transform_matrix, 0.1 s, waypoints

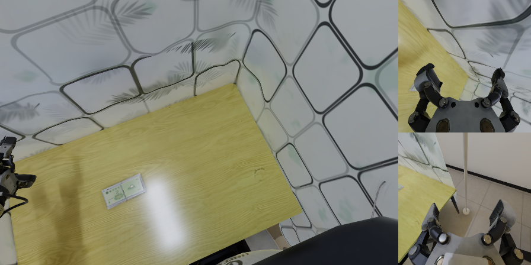R 454 -558 305, 84 46 -28, 47 -88 -1, 120. L 540 397 292, 81 -27 -52, 42 -34 84, 120. Camera 217 21 912, 31 -13 -94, -38 -92 0
right matrix: 0.252 0.474 0.844 0.454 0.125 -0.881 0.457 -0.558 0.960 -0.010 -0.281 0.305; gripper: 0.120
left matrix: 0.402 0.421 0.813 0.540 0.901 -0.340 -0.269 0.397 0.163 0.841 -0.516 0.292; gripper: 0.120

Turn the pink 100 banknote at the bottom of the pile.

left matrix: 0.299 0.608 0.735 0.550 0.952 -0.239 -0.190 0.383 0.060 0.757 -0.651 0.252
